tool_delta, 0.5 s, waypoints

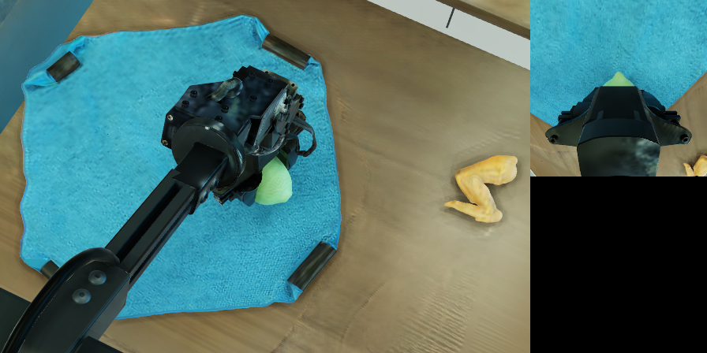R -5 668 252, 0 100 1, 71 -1 70, 41. Camera 710, 0 94 35, 100 0 0

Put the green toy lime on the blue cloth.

R505500515501498499459
